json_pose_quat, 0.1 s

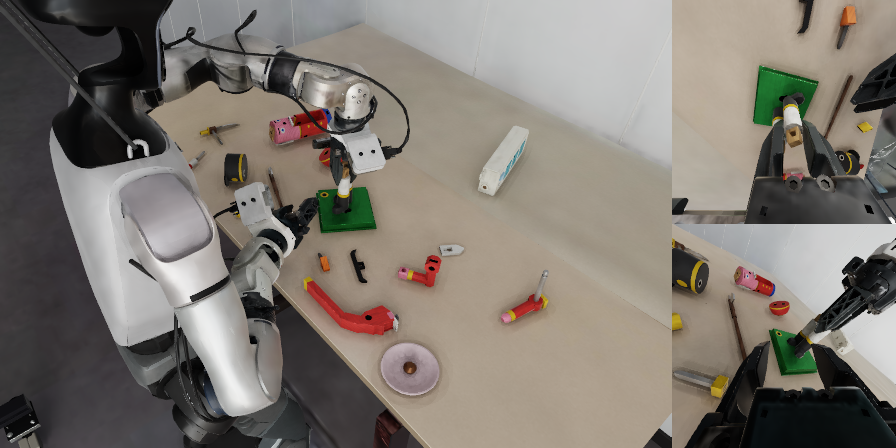R 237 13 68, 80 58 -15, 56 -61 56, 49. L 325 12 88, -4 4 -100, -97 24 4, 19. Camera -66 -547 624, 40 61 -69, 83 -56 0
{"right": {"position": [0.237, 0.013, 0.068], "rotation": [0.010, -0.619, -0.439, -0.651], "gripper": 0.049}, "left": {"position": [0.325, 0.012, 0.088], "rotation": [0.002, 0.617, -0.787, -0.027], "gripper": 0.019}}

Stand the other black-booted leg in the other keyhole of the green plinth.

{"right": {"rotation": [0.010, -0.619, -0.438, -0.651], "gripper": 0.050}, "left": {"position": [0.331, 0.010, 0.097], "rotation": [-0.002, 0.626, -0.779, -0.008], "gripper": 0.007}}
